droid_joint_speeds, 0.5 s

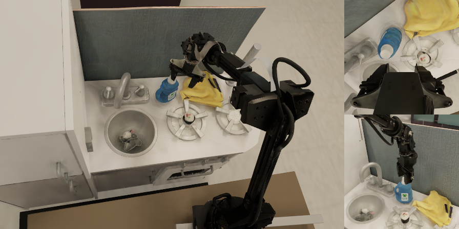R joints 10 31 2 2 57 34, 374 65 159, -1 0 -100, -42 -91 0, 45. Camera -6 249 765, 40 -21 -89, -6 -98 21

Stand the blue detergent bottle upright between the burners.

[0.04, 0.15, -0.26, 0.00, 0.11, -0.17, 0.18]
